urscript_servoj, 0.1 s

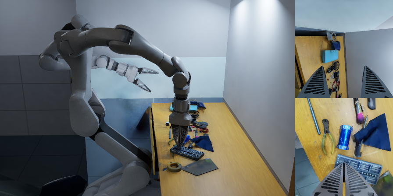R joints 28 -36 -141 -88 57 -40 43, 534 -268 34, 0 0 -100, 97 -25 0, 3. L joints 154 -18 -14 -164 -97 22 24, 360 260 179, 93 0 -37, 37 -2 93, 119. Camera 539 -1766 817, -10 93 -34, 99 11 0
servoj([0.4849, -0.6351, -2.4534, -1.5277, 1.0006, -0.6944, 0.7571]) # right
rq_move(249) # right
servoj([2.6914, -0.3144, -0.2418, -2.8577, -1.6942, 0.3786, 0.4237]) # left
rq_move(2) # left

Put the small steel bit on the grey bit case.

servoj([0.4843, -0.6336, -2.4522, -1.5279, 1.0019, -0.6959, 0.7561]) # right
rq_move(206) # right
